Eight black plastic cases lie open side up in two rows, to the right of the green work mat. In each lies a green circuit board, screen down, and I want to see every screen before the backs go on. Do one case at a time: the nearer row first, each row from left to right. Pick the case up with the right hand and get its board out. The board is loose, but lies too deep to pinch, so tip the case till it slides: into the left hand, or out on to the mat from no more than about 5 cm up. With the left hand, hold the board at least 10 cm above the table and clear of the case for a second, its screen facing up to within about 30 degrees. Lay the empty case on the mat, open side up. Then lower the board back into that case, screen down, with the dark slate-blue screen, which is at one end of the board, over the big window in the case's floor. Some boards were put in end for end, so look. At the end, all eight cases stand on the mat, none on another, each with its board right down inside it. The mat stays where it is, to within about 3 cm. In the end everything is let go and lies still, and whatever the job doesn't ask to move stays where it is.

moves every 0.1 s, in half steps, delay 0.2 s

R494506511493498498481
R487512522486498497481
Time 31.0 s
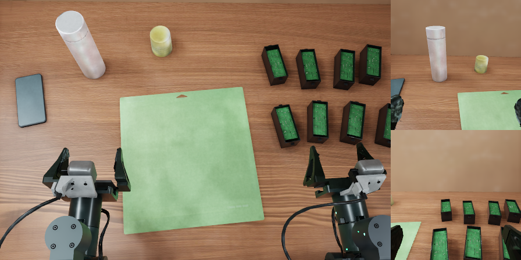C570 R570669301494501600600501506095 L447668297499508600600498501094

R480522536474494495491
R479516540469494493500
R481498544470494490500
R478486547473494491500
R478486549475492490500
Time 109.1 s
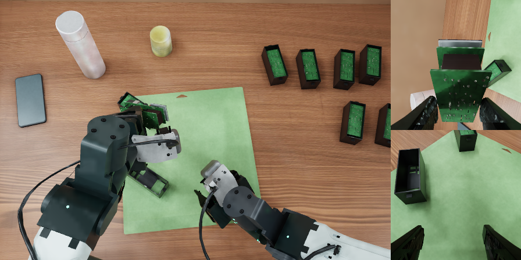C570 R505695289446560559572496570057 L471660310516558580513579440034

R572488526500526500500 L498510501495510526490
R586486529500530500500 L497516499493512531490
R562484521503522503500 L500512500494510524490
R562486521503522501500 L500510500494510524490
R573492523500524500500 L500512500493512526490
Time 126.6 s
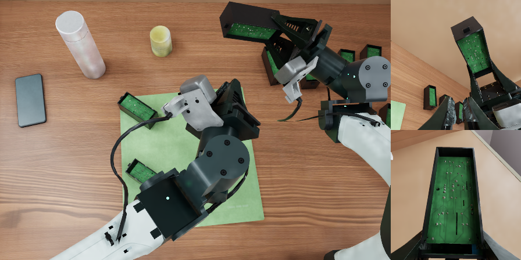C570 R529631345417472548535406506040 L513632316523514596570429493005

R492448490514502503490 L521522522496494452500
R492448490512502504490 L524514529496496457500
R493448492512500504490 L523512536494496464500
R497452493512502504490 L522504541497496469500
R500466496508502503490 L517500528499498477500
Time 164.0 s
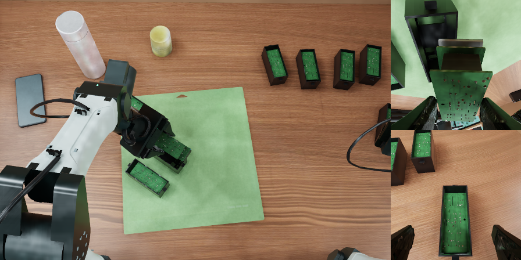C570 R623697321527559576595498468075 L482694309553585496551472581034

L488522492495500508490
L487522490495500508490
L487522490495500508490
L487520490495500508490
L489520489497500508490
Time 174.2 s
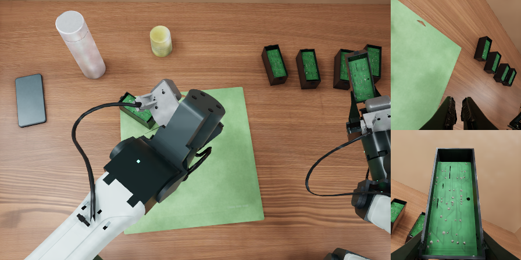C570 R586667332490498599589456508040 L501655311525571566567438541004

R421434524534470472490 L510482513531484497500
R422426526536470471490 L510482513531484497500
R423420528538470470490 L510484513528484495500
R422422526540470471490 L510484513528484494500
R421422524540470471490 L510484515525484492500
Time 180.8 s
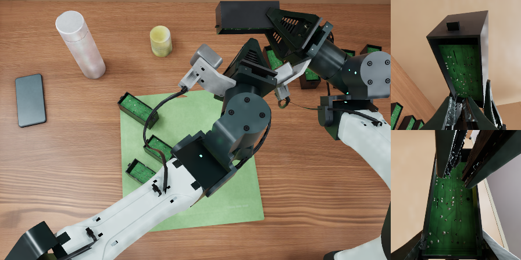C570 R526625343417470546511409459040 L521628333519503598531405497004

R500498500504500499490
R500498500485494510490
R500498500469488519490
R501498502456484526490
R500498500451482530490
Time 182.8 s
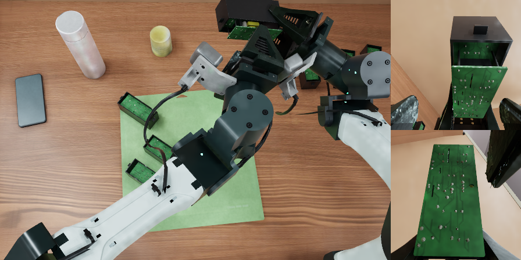C570 R526624344417469546532405494040 L521626333517504598531405498068

L498488511
L498494516
L497498520
L497502520
L498506518
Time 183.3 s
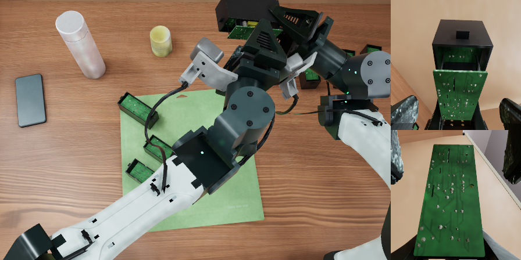C570 R526624344417469546532405494040 L521623333518501598529404496068

L501508513
L501508513
L501508513
L501508513
L499508509
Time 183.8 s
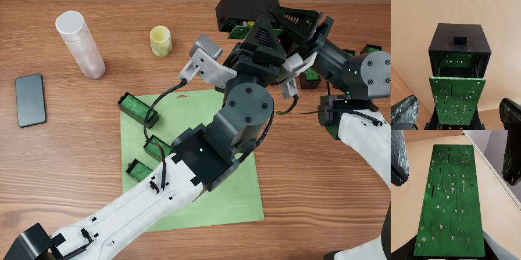C570 R526624344417469546532405494040 L521622334518501598529404496068

L500504504
hold
hold
hold
L500500500500498500460
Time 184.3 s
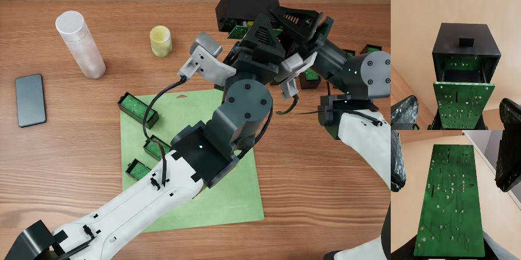C570 R526624344417469546532405494040 L521623335518502598529404496068

L500500500500498500460
L498500501500498500479
L498502501501498502492
L498504501501498502492
L498502501500500500492
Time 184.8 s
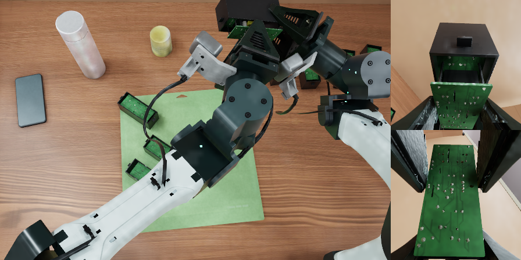C570 R526624344417469546532405493040 L521623335518502598529404496034

L500504494
L501504487
L503506475
L503508464
L500508457
L503508452
R504500505 L502500444
R504500505 L501490435
R503506503493504503490 L491464433511508496490
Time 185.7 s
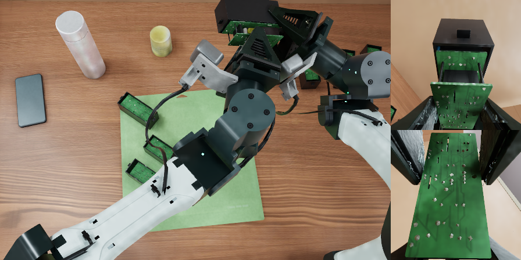C570 R526624343416469545531405494040 L521623332517501599529404496034

R504512499484506502490 L480434437524512489490
R503512497484504502490 L474436454522508491490
R502512489475504503490 L469430458528512495490
R501522485463504504490 L469432458535516497490
R502528482453506505490 L464430456541518501490
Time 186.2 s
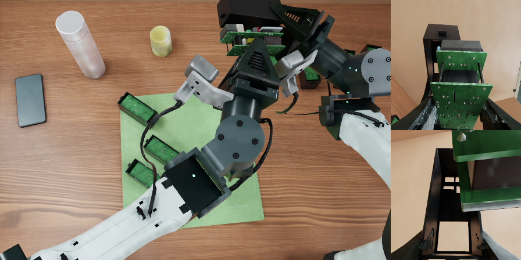C570 R527624345418471550532405498040 L519617323520492598523404487034

R501526480453508505490 L457426461545518504490
R502528482453508505490 L453428462549516509490
R502530482451508506490 L457432461550514513490
R502532484451508506490 L461438461550512519490
R502526484454508507490 L465442460551512521490
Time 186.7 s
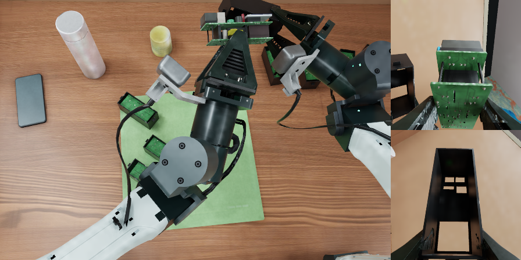C570 R528626344422484560535409522040 L511604319524467591516408463034

R502518484455508507490 L464444458552510523490
R502508484456508509490 L466446455552510523490
R502496484461508509490 L467448453553508525490
R500494483461508509490 L469450452551506525490
R500496483459508510490 L470454451551504527490
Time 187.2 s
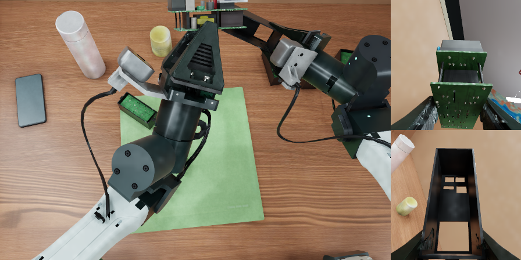C570 R529635343428509568540425553040 L500592315529440575520428434034

R498498484459506510490 L472458451550502528490
R499492487473504508490 L488476459535504525490
R498490488478502509490 L494484468529502525490
R494498485475502508490 L492484469530502523490
R494502485472502506490 L487482471530498521490
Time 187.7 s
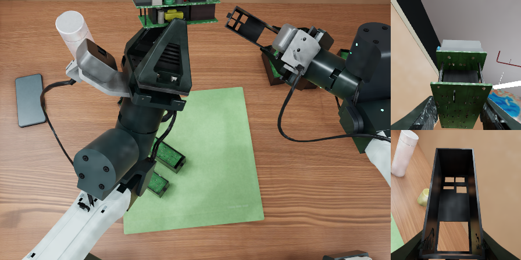C570 R531637343432525569547442567040 L491583311535425557528450418034

R491500488481500505490 L496490478522500517490
R493502492487498505490 L498488479516502513490
R490508491487496505490 L496484478514502509490
R492512490487496505490 L491480478514500508490
R490512491487496505490 L488476475515500505490
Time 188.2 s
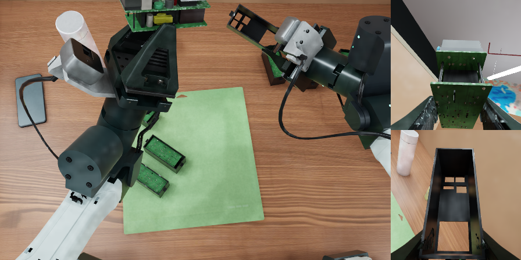C570 R531637341435533568551452572040 L488581309542422547533465412034

R490512491486496503490 L488474475515500505490
R490512491486496503490 L487472473515502505490
R491510493489494504490 L492474473512502504490
R489510494491494504490 L496476474511504500490
R489510494493494503490 L498478473509504501490
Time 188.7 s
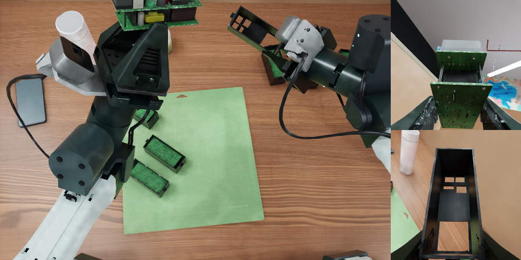C570 R532638341436536568553457573040 L486580309544422545536470412034

R489510494493494503490 L497478475508502499490
R489510494494494502490 L497480475508502499490
R489508494495494504490 L497480475508502499490
R491504493497494503490 L495480476508502499490
R493502494499494503490 L496482480508502499490
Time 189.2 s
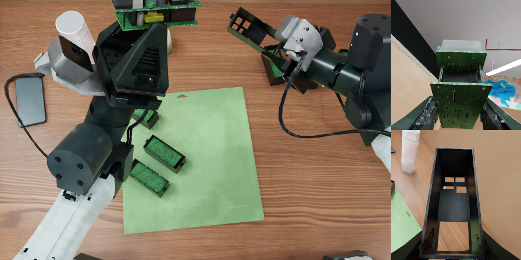C570 R532638341436537567553459574040 L486580309545422544535470411034

R494504496 L497488486
R497504499 L499498496
hold
hold
hold
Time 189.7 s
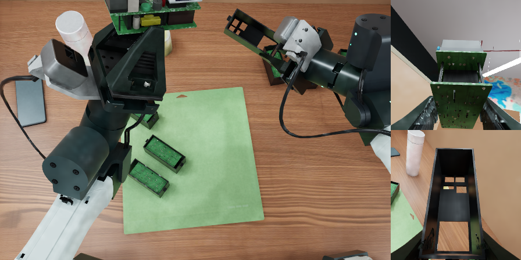C570 R530639340433537565551460576040 L485577305545420540534474410034

hold
R490520487496502500490
R477538475494502500490 L501504502
R466560462487504501490 L501504502
R467564455483508500490 L501504502
R470558456481512501490 L501504502
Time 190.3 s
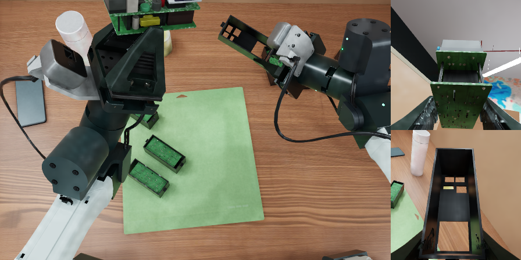C570 R527643338432538562550462578040 L485577305545420540534474410034

R473556459481514501490 L501504502
R474560461481514501490 L501504504
R474564461481516501490 L501504504
R475566463481516501490 L501504504
R475568464480516504490 L501504502
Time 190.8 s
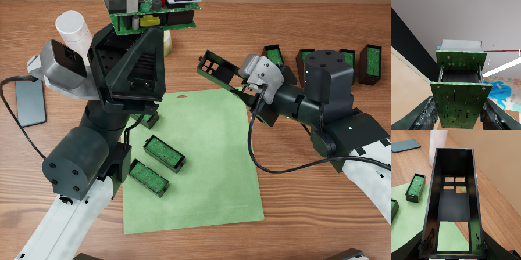C570 R518655329432546557550472582040 L485577305545420540534474410034

R478568466480516504490 L501504502
R479572469479516502490 L501504502
R478578472478516500490 L501504502
R478584476477514501490 L501504502
R481596479476514499490 L501502502
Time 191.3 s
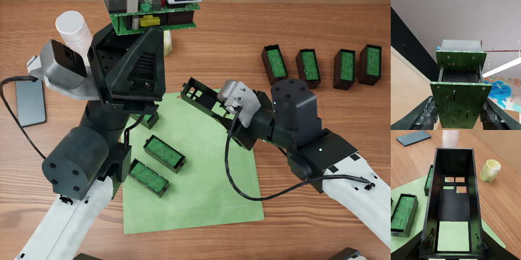C570 R509669321433552553553484583040 L485577305545420540534474410034

R483598485476514499490
R489586487480514497490
R493586492484512498490
R493588498490510497490
R501572497492508497490
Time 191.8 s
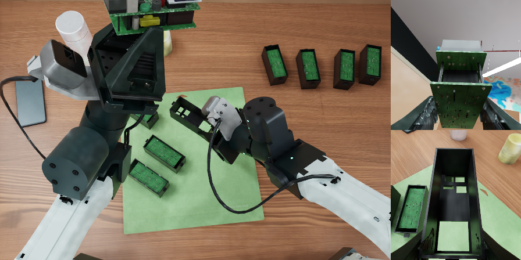C570 R503684317434558548556494583040 L485577305545420540534474410034

R505574496493508494490
R501568504497506497490
R501578504496506495490 L511514522494500502490
R507586497495506493490 L522526541488502502490
R507576495496506495490 L531542557473504508490
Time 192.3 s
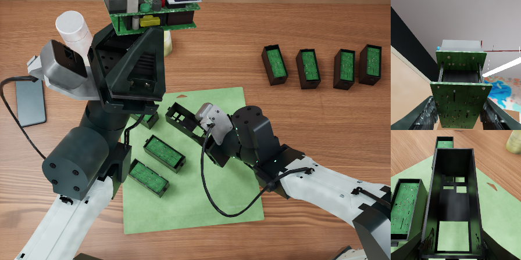C570 R499697319434558548557497582040 L485577305545420540534474410034

R507568495496506495490 L537550561462506513490
R509558495496506495490 L536546542461508511490
R510548494496504495490 L534540527463510510490
R511538496498504494490 L530536516464512507490
R511530496498504494490 L529534508464512507490
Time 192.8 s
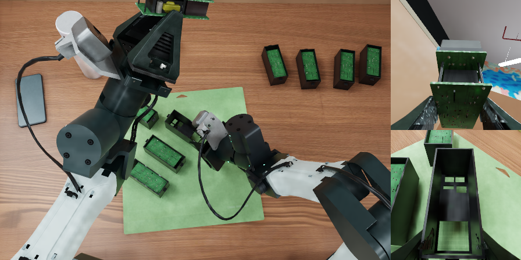C570 R498709319435558548558498582040 L490590319551438559537453419034

R513522495499504496490 L529536504464512506490
R511516496 L529536502464512506490
R513514495 L527534498465512503490
R513516495499504496490 L525530497467512502490
R512516493499504496519 L526524494467512502490
